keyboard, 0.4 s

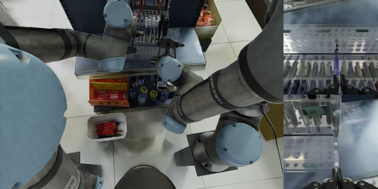R 108 669 494, 6 74 66, 100 -1 -8, 4. L -50 559 554, 4 82 57, -100 0 8, 8. Camera 1250, 0 91 42, 100 0 0

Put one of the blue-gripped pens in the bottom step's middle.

R> x4 L> x8
